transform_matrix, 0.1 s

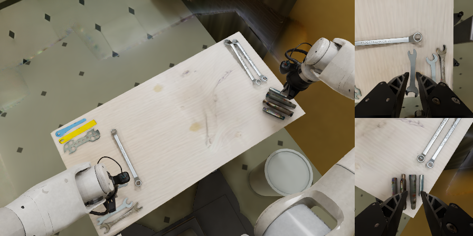R 300 -597 88, 13 7 -99, 50 -87 0, 31. L 327 113 63, 1 1 -100, -99 15 -1, 17. Camera 158 -44 972, 28 -17 -95, -53 -85 0
right matrix: 0.858 0.498 0.128 0.300 0.494 -0.867 0.068 -0.597 0.144 0.005 -0.990 0.088; gripper: 0.031
left matrix: -0.145 -0.989 0.008 0.327 -0.989 0.145 0.006 0.113 -0.007 -0.007 -1.000 0.063; gripper: 0.017

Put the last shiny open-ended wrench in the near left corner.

right matrix: 0.858 0.498 0.128 0.300 0.494 -0.867 0.068 -0.597 0.145 0.005 -0.989 0.088
left matrix: -0.039 -0.999 0.008 0.308 -0.999 0.039 0.008 0.151 -0.008 -0.008 -1.000 0.047; gripper: 0.000
